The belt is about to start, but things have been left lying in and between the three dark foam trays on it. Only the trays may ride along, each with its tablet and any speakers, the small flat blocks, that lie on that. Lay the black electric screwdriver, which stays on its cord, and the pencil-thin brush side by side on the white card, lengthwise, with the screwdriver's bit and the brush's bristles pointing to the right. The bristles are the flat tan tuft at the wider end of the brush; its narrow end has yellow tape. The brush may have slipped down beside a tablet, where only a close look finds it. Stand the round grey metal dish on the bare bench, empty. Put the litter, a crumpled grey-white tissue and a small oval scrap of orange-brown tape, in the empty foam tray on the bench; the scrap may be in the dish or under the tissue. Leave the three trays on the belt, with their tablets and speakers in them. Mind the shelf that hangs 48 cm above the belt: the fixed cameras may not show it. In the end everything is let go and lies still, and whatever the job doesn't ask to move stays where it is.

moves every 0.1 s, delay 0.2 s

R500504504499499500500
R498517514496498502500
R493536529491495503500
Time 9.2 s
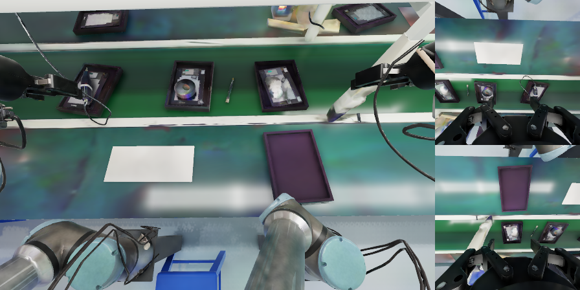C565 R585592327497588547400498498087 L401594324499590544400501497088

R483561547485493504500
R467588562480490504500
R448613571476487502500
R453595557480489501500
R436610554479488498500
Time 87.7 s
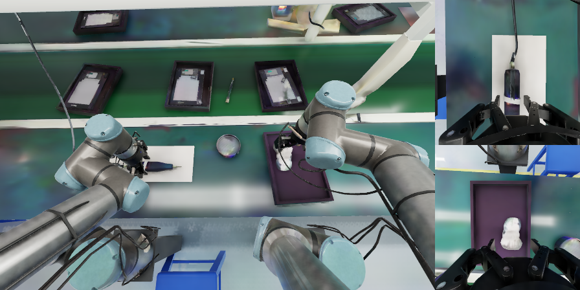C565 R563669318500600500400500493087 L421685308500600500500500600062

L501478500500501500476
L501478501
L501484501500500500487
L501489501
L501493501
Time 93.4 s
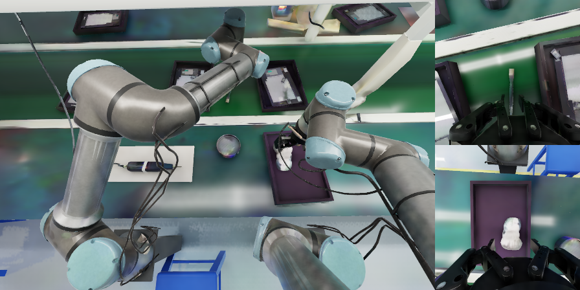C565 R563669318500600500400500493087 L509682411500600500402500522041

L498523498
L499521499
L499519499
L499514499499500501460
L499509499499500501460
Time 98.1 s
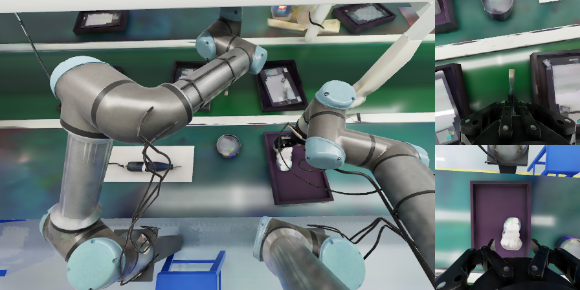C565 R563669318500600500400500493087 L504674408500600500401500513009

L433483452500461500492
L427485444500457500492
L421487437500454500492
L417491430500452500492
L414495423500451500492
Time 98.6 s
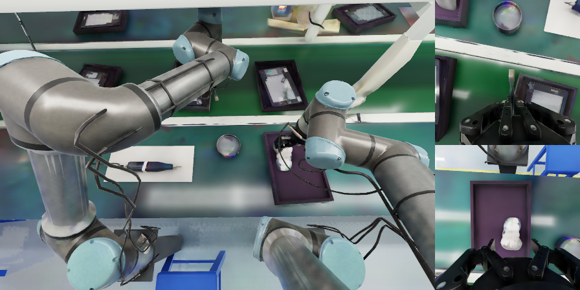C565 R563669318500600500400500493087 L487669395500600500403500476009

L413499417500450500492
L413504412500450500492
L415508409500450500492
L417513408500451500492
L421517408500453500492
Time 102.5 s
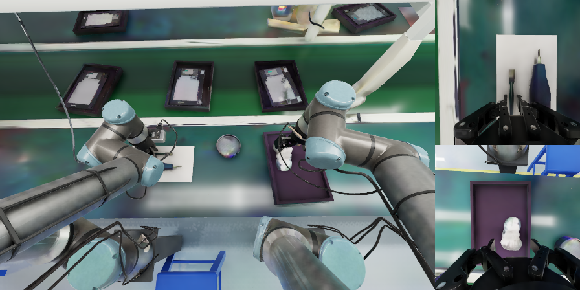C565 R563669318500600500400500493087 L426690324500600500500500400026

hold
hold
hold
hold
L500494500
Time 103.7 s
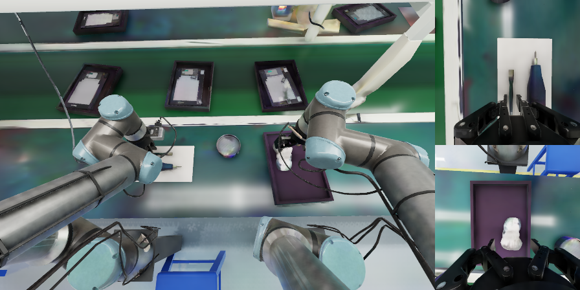C565 R563669318500600500400500493087 L426685324500600499499499400026

L500476500501500500540
L500476500500500500540
L501476500500500500540
L501476500500500500537
L500476500500500500523
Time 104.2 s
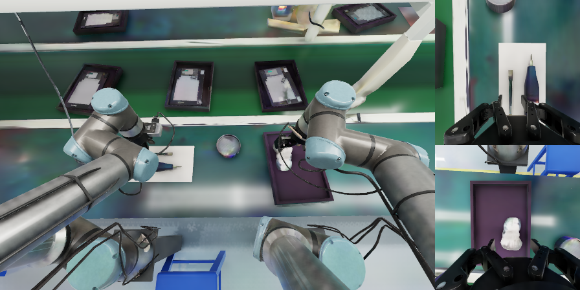C565 R563669318500600500400500493087 L426678324500600500499500400057

L500476500500500500522
L500481500500500500514
L500487500
L500492500
L500496500
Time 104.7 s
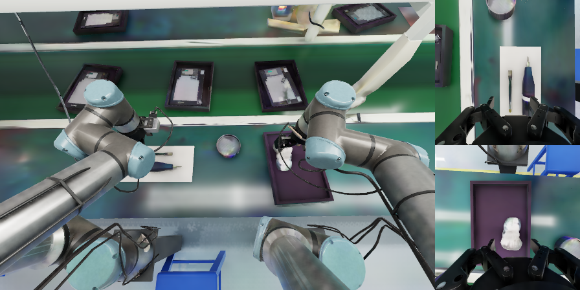C565 R563669318500600500400500493087 L426671324500600500499500400087

hold
hold
hold
hold
hold
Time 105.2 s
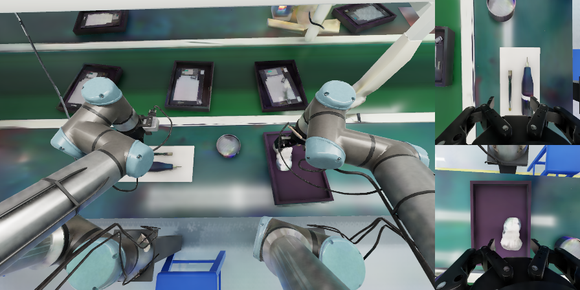C565 R563669318500600500400500493087 L426669324500600500499500400087

hold
hold
hold
hold
hold
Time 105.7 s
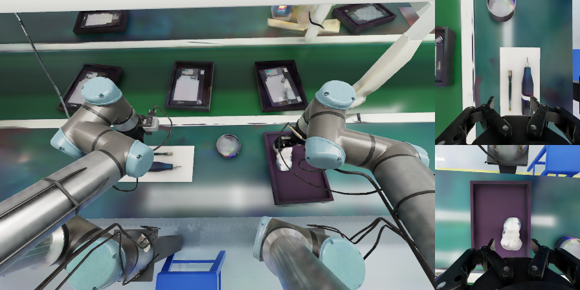C565 R563669318500600500400500493087 L426669324500600500499500400087

hold
hold
hold
hold
hold
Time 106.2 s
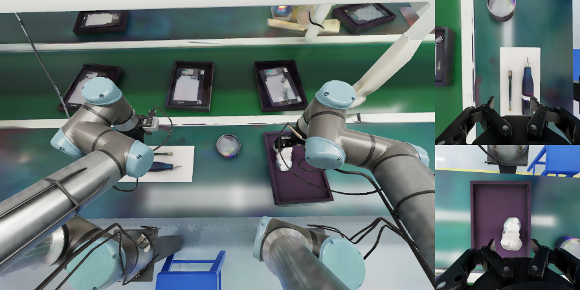C565 R563669318500600500400500493087 L426669324500600500499500400087

done
